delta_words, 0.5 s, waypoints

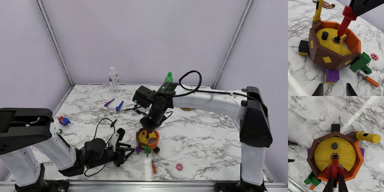R 30 521 392, -17 97 18, 72 -1 70, 5. L -56 600 335, 81 35 48, 59 -37 -72, 33. Camera 659, 1 64 77, 100 -1 0

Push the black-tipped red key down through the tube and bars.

R down 12 tipaway 0 close 5 L right 0 tipaway 0 open 1
